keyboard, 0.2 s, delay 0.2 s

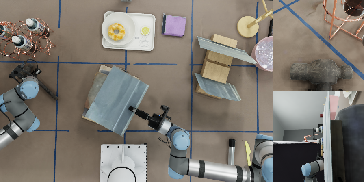R 1 1129 -38, -88 -1 48, -1 100 -1, 39. L -580 1283 150, -36 87 34, 68 0 73, 47. Camera 1300, 2 100 4, 100 -2 0

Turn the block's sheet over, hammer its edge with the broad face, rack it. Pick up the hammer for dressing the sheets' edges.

-
